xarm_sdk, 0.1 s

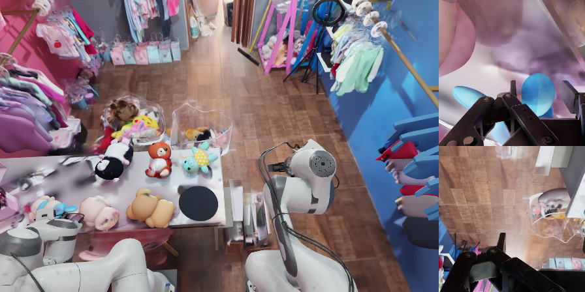R 345 -311 412, 48 0 -88, -1 100 0, 88. L 320 711 30, 45 21 -87, -75 62 -24, 55. Camera -136 -31 1270, 57 -3 -82, -6 -100 0
right.set_servo_cartesian([345.2, -311.0, 411.6, -179.8, 28.8, -179.4])
right.set_gripper_position(850)
left.set_servo_cartesian([319.6, 710.8, 29.8, -164.9, 25.7, -123.1])
left.set_gripper_position(538)

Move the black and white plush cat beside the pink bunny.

left.set_servo_cartesian([307.4, 702.2, 58.6, -164.9, 25.6, -123.1])
